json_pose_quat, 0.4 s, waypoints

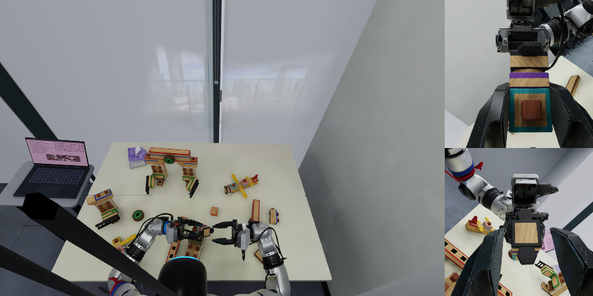R 226 -71 258, -6 99 9, 74 -2 67, 41. L 250 -15 233, -12 -99 7, -76 4 -65, 31. Camera -62 -68 1000, 68 -4 -73, -3 -100 2
{"right": {"position": [0.226, -0.071, 0.258], "rotation": [0.318, -0.257, -0.625, -0.665], "gripper": 0.041}, "left": {"position": [0.250, -0.015, 0.233], "rotation": [0.344, 0.248, -0.636, 0.645], "gripper": 0.031}}

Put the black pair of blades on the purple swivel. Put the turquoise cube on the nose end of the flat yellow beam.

{"right": {"position": [0.248, -0.098, 0.281], "rotation": [0.307, -0.341, -0.538, -0.707], "gripper": 0.042}, "left": {"position": [0.250, -0.015, 0.236], "rotation": [0.342, 0.252, -0.637, 0.644], "gripper": 0.000}}
